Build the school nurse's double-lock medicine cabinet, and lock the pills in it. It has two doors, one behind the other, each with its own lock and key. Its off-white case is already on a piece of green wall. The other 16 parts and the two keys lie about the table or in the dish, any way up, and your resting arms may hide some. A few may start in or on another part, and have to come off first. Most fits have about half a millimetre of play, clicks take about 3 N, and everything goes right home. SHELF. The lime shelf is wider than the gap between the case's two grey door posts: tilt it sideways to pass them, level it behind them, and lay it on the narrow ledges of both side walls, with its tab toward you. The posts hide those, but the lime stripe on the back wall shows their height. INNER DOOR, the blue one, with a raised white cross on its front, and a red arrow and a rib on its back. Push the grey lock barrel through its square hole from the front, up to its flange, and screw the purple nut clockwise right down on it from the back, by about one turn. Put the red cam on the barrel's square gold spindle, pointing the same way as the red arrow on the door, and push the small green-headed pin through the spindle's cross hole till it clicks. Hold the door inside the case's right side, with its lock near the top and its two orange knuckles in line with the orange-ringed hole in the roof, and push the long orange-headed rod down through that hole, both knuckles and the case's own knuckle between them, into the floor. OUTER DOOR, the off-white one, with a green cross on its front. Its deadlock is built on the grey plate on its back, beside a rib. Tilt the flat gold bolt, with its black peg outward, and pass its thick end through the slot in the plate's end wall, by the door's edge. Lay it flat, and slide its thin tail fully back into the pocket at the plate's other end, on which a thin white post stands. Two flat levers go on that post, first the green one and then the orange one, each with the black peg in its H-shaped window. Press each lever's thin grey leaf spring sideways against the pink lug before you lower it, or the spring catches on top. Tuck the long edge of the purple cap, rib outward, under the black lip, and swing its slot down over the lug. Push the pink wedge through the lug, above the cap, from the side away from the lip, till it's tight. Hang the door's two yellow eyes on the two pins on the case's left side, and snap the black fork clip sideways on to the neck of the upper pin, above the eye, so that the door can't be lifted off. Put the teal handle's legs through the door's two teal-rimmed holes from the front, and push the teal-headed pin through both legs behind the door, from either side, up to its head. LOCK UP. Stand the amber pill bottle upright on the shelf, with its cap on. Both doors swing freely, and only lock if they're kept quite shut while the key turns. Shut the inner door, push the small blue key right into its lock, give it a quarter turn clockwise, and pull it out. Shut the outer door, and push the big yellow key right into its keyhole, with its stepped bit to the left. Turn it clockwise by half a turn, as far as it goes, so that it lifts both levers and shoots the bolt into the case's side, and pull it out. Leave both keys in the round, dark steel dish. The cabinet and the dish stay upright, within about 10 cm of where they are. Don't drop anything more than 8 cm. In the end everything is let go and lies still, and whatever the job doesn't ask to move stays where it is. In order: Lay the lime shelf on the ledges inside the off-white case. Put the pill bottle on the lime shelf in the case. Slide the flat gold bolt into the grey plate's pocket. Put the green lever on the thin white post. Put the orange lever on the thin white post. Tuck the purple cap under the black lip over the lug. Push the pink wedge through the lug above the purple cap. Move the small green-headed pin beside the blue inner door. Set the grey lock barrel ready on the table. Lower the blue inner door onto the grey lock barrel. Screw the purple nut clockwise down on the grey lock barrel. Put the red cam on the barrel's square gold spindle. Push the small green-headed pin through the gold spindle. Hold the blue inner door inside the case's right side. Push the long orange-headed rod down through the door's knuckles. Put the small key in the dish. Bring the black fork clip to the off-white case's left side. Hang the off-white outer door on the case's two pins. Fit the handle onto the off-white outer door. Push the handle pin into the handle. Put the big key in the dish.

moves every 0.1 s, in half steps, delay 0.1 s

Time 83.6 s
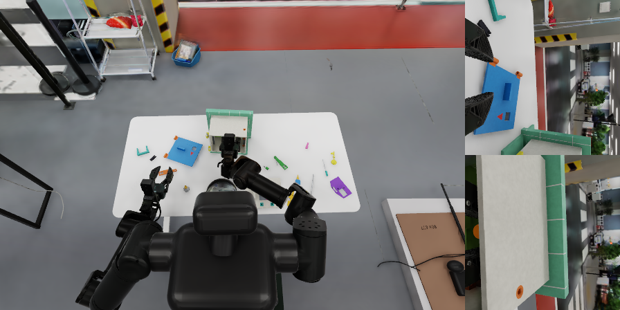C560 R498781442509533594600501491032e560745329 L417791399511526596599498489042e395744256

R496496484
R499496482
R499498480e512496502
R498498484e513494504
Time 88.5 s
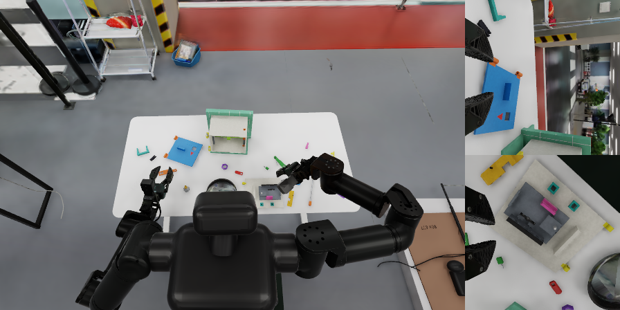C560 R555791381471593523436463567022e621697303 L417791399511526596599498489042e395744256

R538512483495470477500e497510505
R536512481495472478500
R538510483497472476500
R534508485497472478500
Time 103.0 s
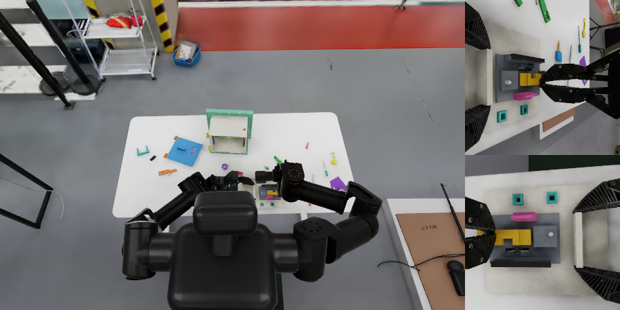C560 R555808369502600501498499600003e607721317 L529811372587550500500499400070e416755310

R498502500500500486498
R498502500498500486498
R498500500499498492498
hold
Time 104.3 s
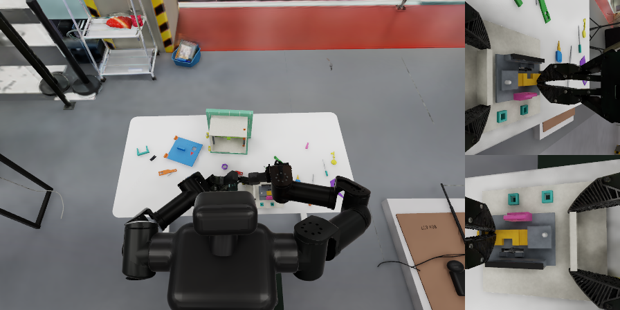C560 R553808369511599501498500600003e602722323 L529811372587550500501499400070e416755310

R496500499
hold
hold
R492500499
R488500500
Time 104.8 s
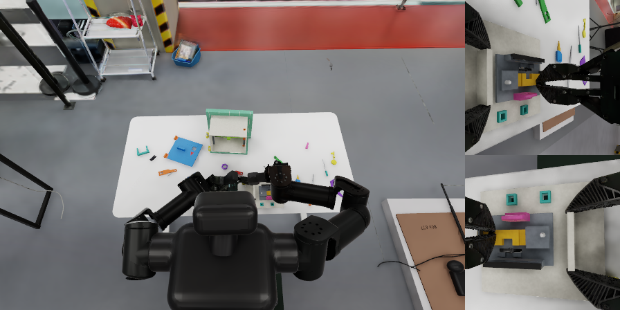C560 R552808369511599501498500600003e601722324 L529811372587550500501499400070e416755310

R490500499
R490500501
R488500500
R490500499
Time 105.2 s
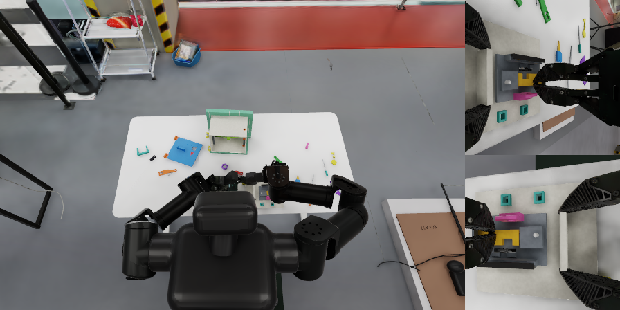C560 R550808369511599500498500600003e600722325 L529811372587550500501499400070e416755310

R490500501
R492500501
R492500499
R492498499
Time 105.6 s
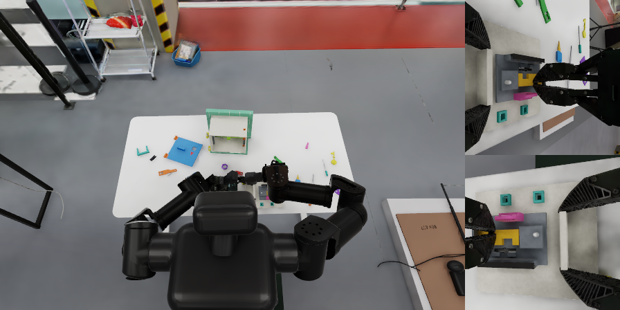C560 R550808369512599500499500600003e599722326 L529811372587550500501499400070e416755310

R492498499
R492500499
R492500499
R492498499
R492498499
R492500499
R492500499
R492498499
R492498499
R496500501500500500498
R498500500
R498500500500500500514
R498498500500500500509
R500498500500500500506
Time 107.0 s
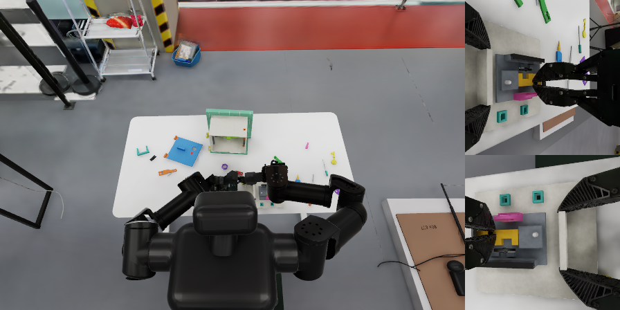C560 R549808369512599500499500600007e599723326 L529811372587550500501499400070e416755310

R504498501
R504500501
R504500501
R504500501
hold
R502474502
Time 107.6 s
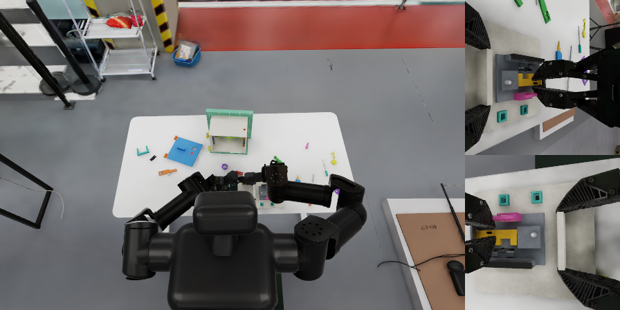C560 R549808369512599500499500600010e599722326 L529811372587550500501499400070e416755310

R502450500
R500448514505504503521
R501460520505510507521
R505480536506520513516
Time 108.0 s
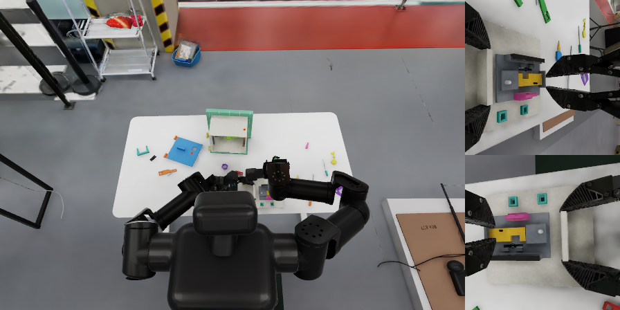C560 R550800371511599501501499600020e601719327 L529811372587550500501499400070e416755310

R507494550509526519506
R512502555509530519500
R512502555509530519500
R510502555511530521500
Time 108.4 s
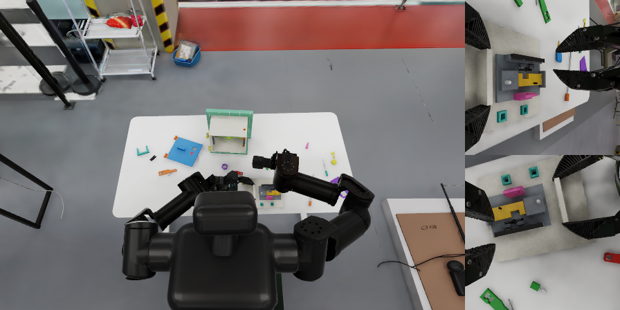C560 R551798381499600506520494598031e602722323 L529811372587550500501499400070e416755310

R510504555511530521500
R509504553509530519500
R509502553509530519500
R510502555509530521500e473544482
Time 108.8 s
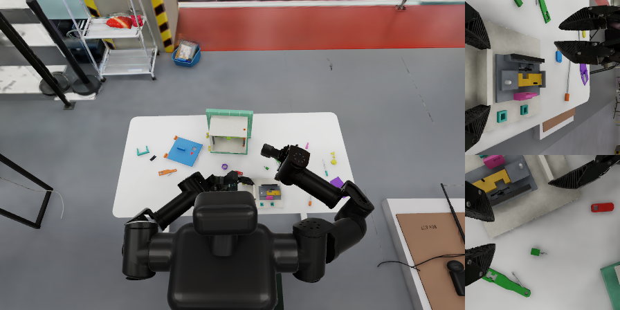C560 R553798392487598515541491591031e600729318 L529811372587550500501499400070e416755310

R510504555509530521500e469546482
R509506551509530521500
R511504553509530519500
R508504531504518512500
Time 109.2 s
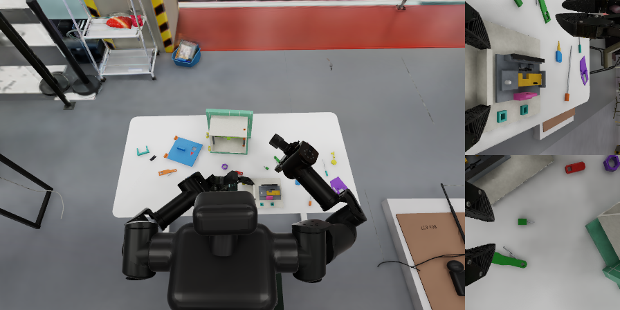C560 R555799404478594526561493579031e595737316 L529811372587550500501499400070e416755310

R506502527504516512500
R505502534506518513500
R504504532506518511500
R502504518503510508500
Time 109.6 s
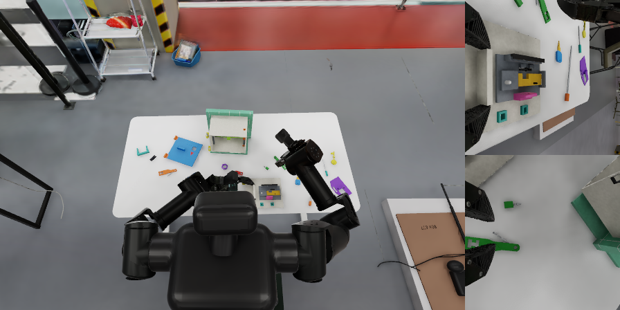C560 R557799411474591533571495571031e591740315 L529811372587550500501499400070e416755310

R502502514503508506500
R504502516503510506500
R500502514501510508500
R502504514501508506500
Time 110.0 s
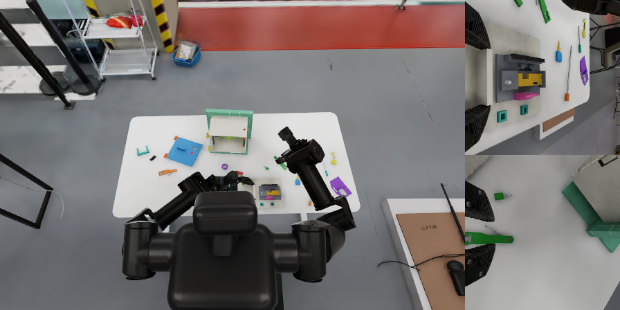C560 R557799414472589537576497565031e588742315 L529811372587550500501499400070e416755310

R502504514503508506500
R502502514503508506500
R502502512503508506500
R499502508
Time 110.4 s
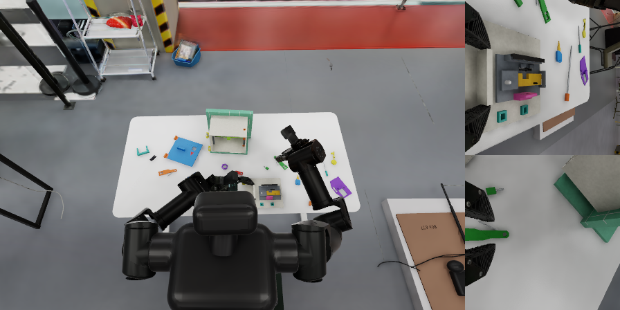C560 R558799417471587540579499561031e586744315 L529811372587550500501499400070e416755310

R498504500
hold
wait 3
R493522507
R489538512
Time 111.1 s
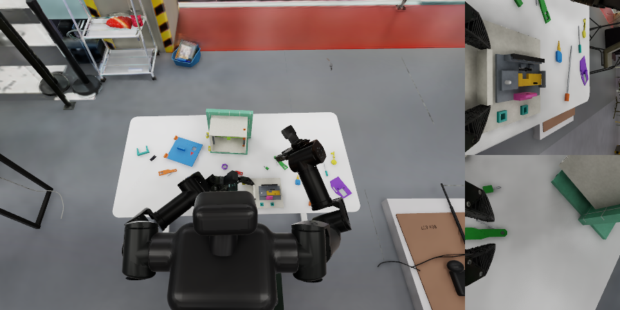C560 R558800418470586541580499560031e585745315 L529811372587550500501499400070e416755310

R491540509
R493532509
R495522507
R497518505
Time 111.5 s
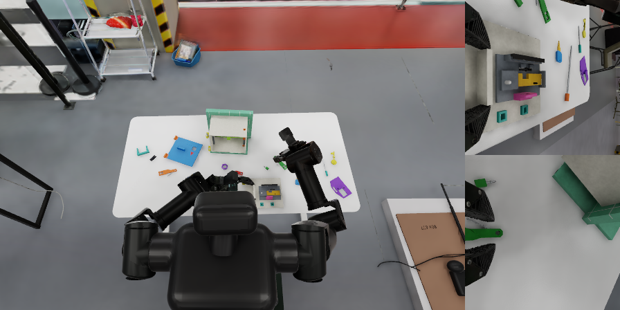C560 R556807420470586541580500560031e581746316 L529811372587550500501499400070e416755310

R497516506
R497516505
R497514505
R499514504
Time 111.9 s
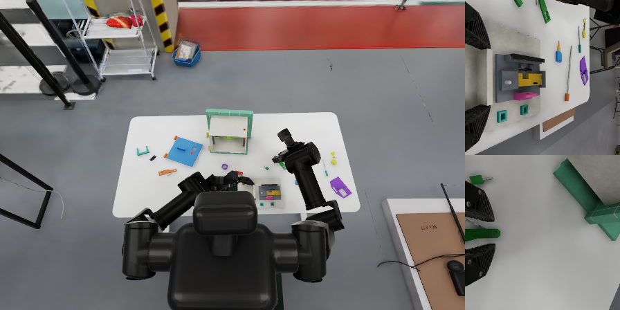C560 R555810421470586541580500560031e580746317 L529811372587550500501499400070e416755310

R497514506
R499508504
hold
hold
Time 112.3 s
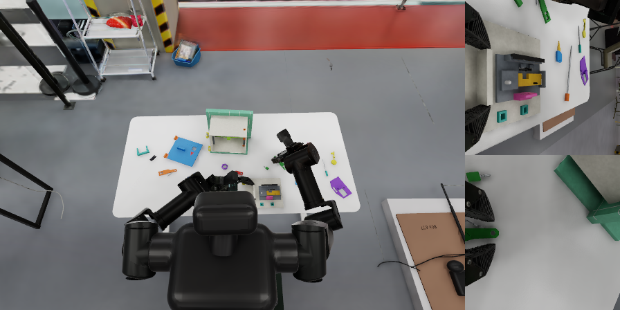C560 R555812422470586541580500560031e579747317 L529811372587550500501499400070e416755310

hold
hold
R500500502500500498469
R500500500500500498469
R500500500498500500479
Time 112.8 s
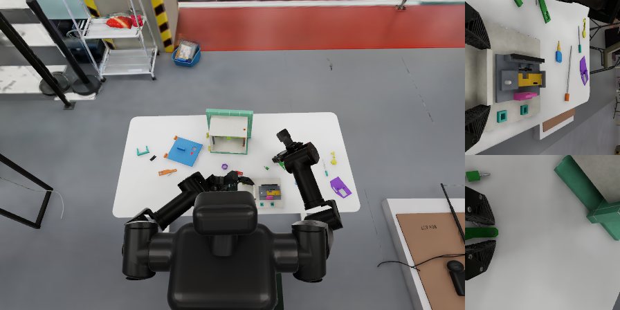C560 R555812422471586541580499560017e579747317 L529811372587550500501499400070e416755310

R500500498498500500488
R500500498500500500488
R498500500500500500488
R500500500
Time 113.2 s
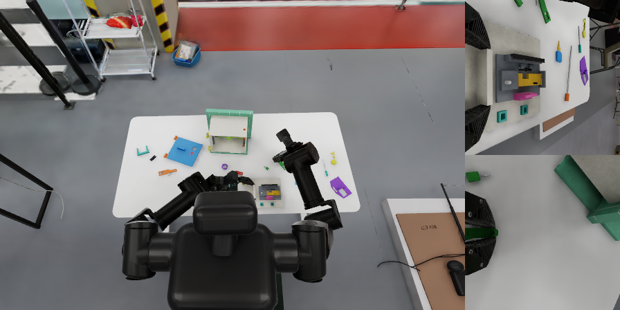C560 R555812422471587540580499560013e579746318 L529811372587550500501499400070e416755310

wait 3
R500474500
R500446500
R496434499502494500490
R492442487502488498490
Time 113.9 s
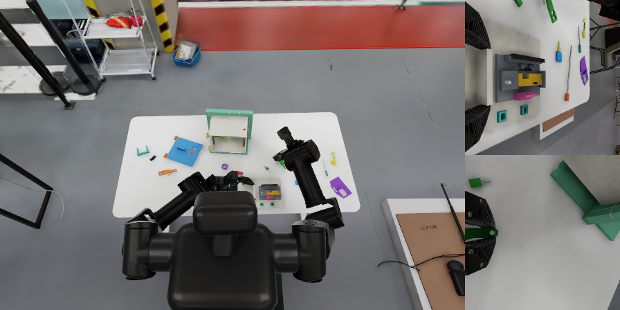C560 R555806421470587539580500560013e581745318 L529811372587550500501499400070e416755310

R485464466502476498490
R477476451502466498490
R475488439499464496490
R473486439499462496490
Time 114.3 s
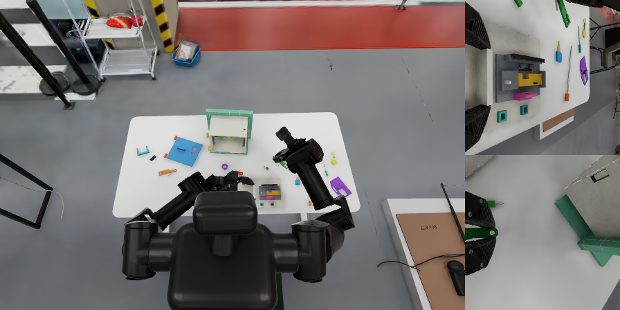C560 R552799413465587533568499574013e589742315 L529811372587550500501499400070e416755310

R473486439499462496490
R476486441499464496490
R473486439500464498490
R473484439500462498490
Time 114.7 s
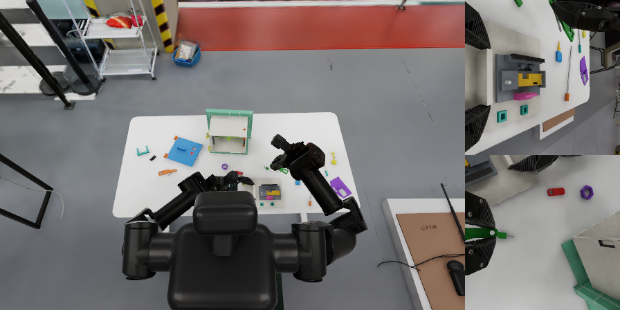C560 R546796401459588522546499589013e597738310 L529811372587550500501499400070e416755310

R473486439499462496490
R473486439499464496490
R473486437499464496490
R475486439500462498490
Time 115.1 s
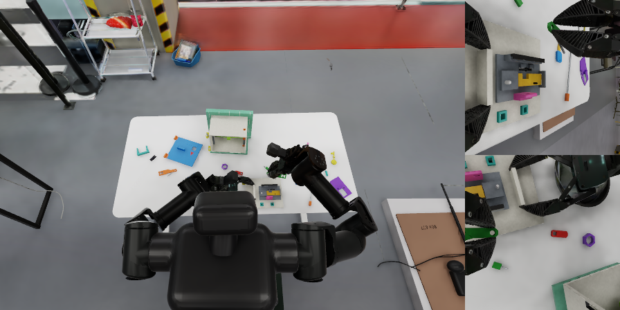C560 R541793388457589510521499598013e603734307 L529811372587550500501499400070e416755310

R475486439500462498490
R475486439499464496490
R476496445499466496490
R479504452500470498490
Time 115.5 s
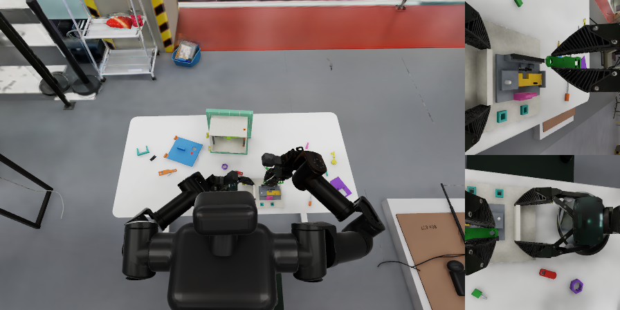C560 R536790376457590498494499600014e606731305 L529811372587550500501499400070e416755310

R488504471500482500490
R496518488500494500490
R499530496
R500532498
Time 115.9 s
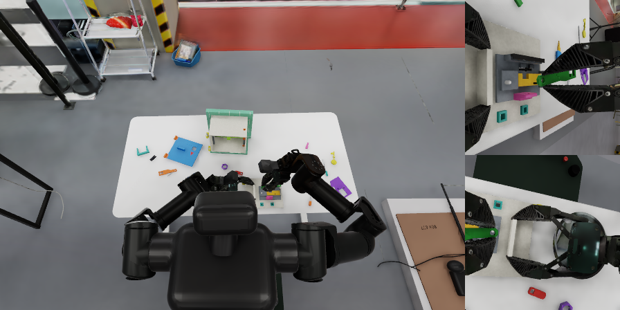C560 R534793371458591494483499599014e607730305 L529811372587550500501499400070e416755310

R498524498500498500490
R500520498
R500518498
R500516500
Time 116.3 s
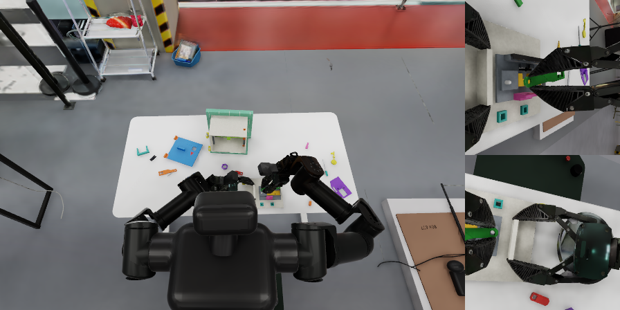C560 R534797370458591493483500599014e606731304 L529811372587550500501499400070e416755310

R498516500
R498516500
R498514498
R500506498
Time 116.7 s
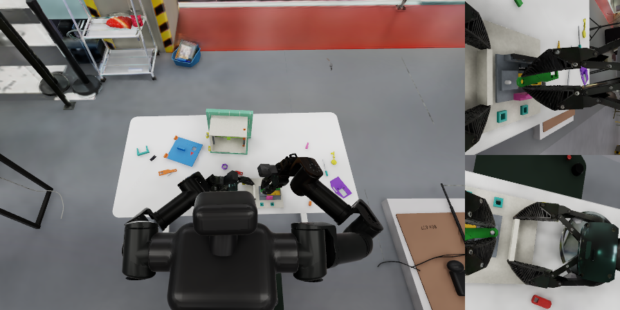C560 R534800370458591493483500599014e606732304 L529811372587550500501499400070e416755310

hold
hold
hold
R500510502502498500490
R500516502
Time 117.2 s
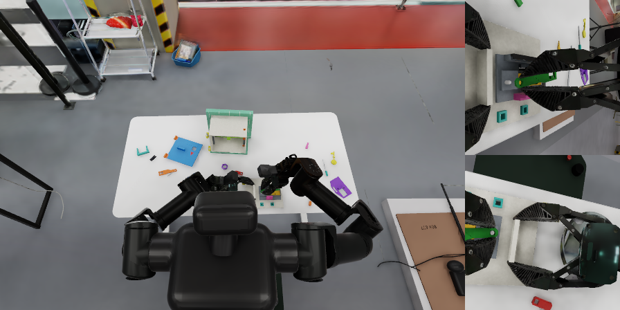C560 R534801370458591493482499598014e606732304 L529811372587550500501499400070e416755310

R500520498
R500516498500498500490
R500512498
R500514500
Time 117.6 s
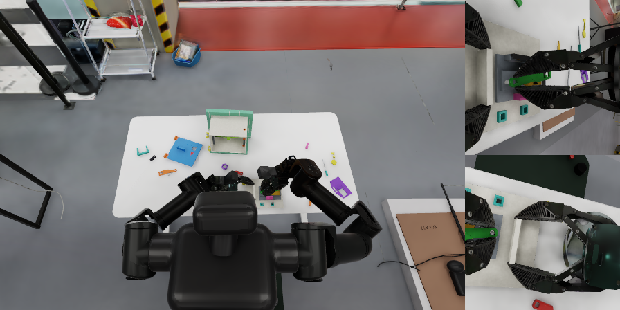C560 R534804370459591493481499598014e605733304 L529811372587550500501499400070e416755310

R498516500
R500514498
R500506500
hold
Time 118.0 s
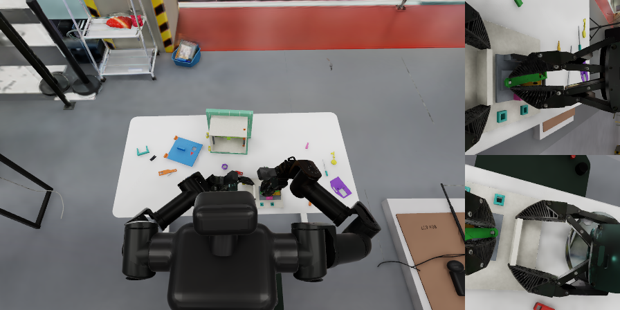C560 R534806370459591493481499598014e605734303 L529811372587550500501499400070e416755310

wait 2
R500500500500508500490
R500500500500516500490
R500498500502518500490
R500498500502518500490
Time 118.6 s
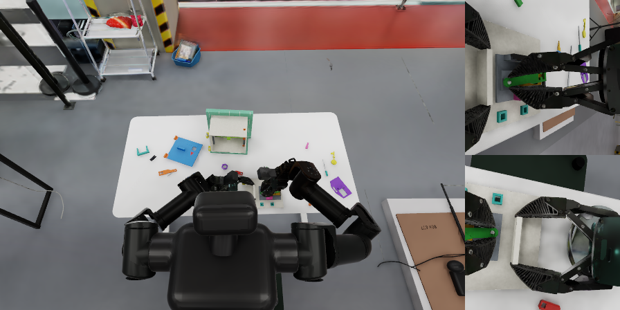C560 R534807370458591496488499599013e605734302 L529811372587550500501499400070e416755310

R500498500502518500490
R500498500500520500490
R500500500501512506490
R500504500502502512490
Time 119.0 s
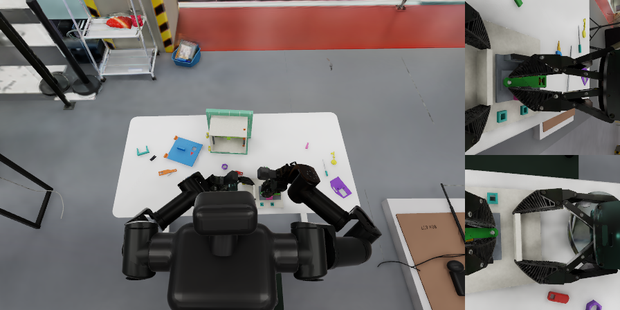C560 R534807370458591502501498600013e605735299 L529811372587550500501499400070e416755310

R500506500500498514490
R502508502500500514490
R502504502499500510490
hold
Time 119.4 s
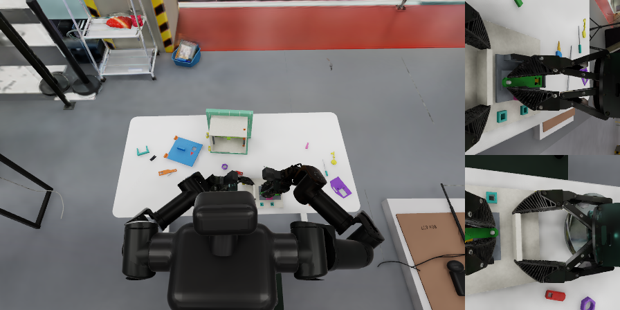C560 R534808370449586502501498600014e606735296 L529811372587550500501499400070e416755310

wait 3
R500502500
R500500502
R500500502500500500514
R500500500500500500512
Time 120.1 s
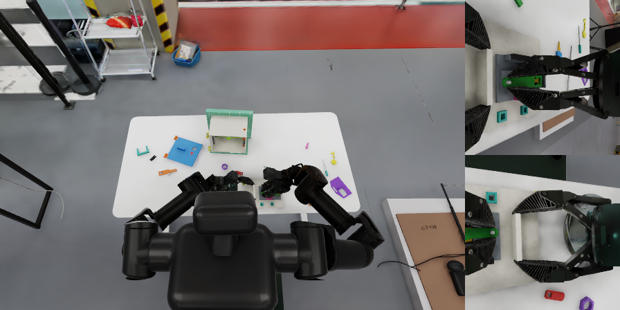C560 R534808370448586502501499600014e606735296 L529811372587550500501499400070e416755310

R500500500500500500510
hold
hold
hold
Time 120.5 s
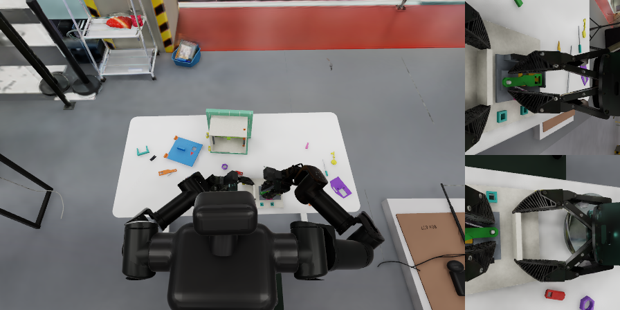C560 R534808370448586502501498600024e606735296 L529811372587550500501499400070e416755310

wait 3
R500474500
R500450500
R501436506
R501436504
R501462504
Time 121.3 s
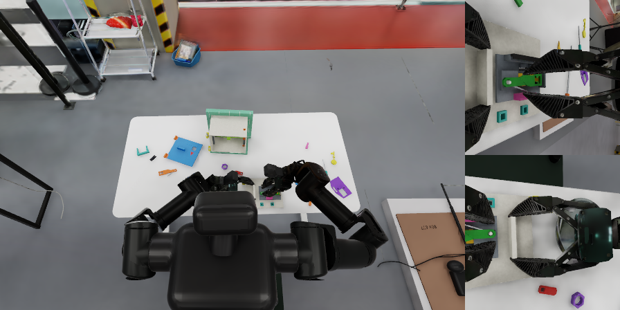C560 R534799370448586501501499600024e608733296 L529811372587550500501499400070e416755310

R501486504
hold
hold
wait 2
L500500500500502500514
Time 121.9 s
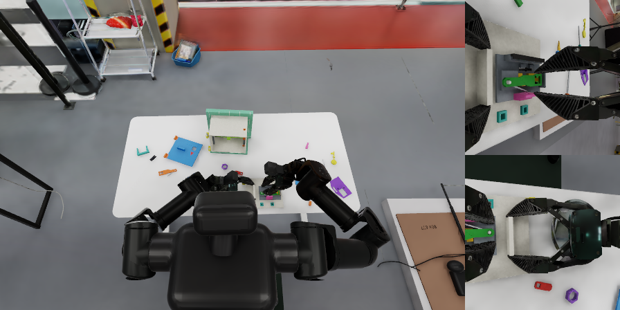C560 R534795370448586501501499600024e609731297 L529811372587550500501499400070e416755310

L500500500500502500514
L500500502500500500512
L498500500500500500506
hold
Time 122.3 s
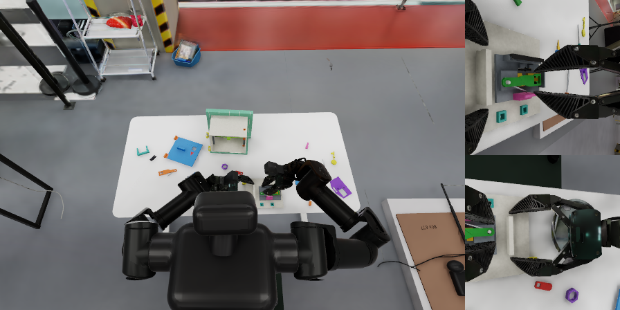C560 R534795370448586502501499600024e609731297 L529811372587550499500499400082e416755310

hold
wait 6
L488478500
L476456499
L466444505500498502460
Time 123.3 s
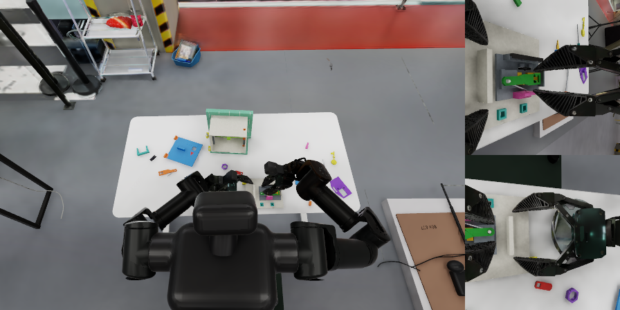C560 R534795370448586502501499600024e609731297 L527808372587550499500499400083e414754310

L466446503500500502460
L452466507501500506465
L435490515499496510482
L430498518500496512494
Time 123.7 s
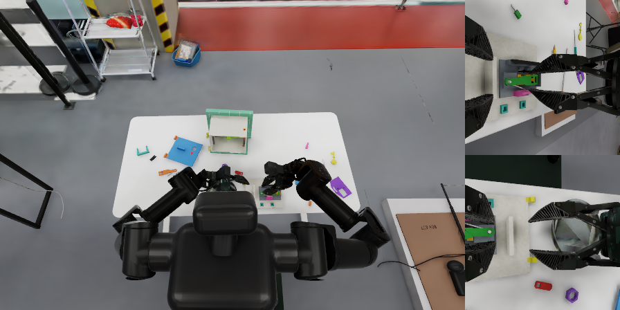C560 R534795370448586502501499600024e609731297 L518801373585553499501498400045e406751309

L430498518500496512500
L430496518500496512500
L430496518500496512500
L459496512499498508500
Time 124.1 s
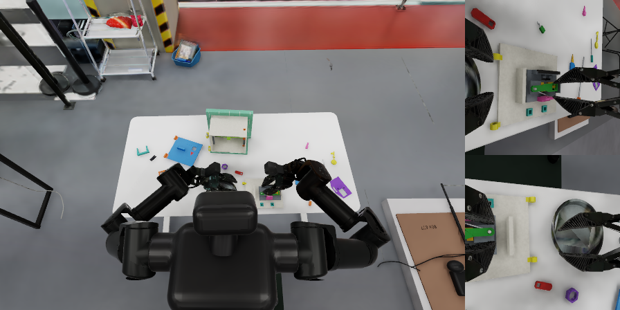C560 R534795370448586502501499600024e609731297 L503801376580561501504497400042e398747309

L459498512499498508500
L443498514499498510500
L426500520500494512500
L459496512499496508500
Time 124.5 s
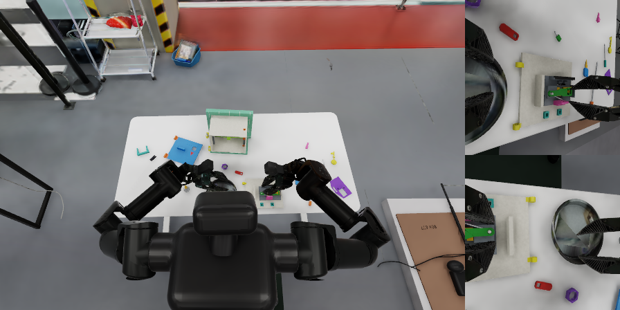C560 R534795370448586502501499600024e609731297 L492801378575566502506497400042e393743309

L459498510499498508500
L443498514499498510500
L424500521500496514500
L457498512499498508500
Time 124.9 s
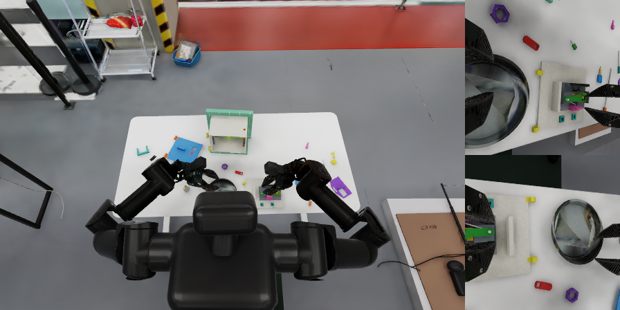C560 R534795370448586502501499600024e609731297 L480801380570571503508496400042e389739308

L459498512499498508500
L441500514499496510500
L424500521500494512500
L455500512499496508500
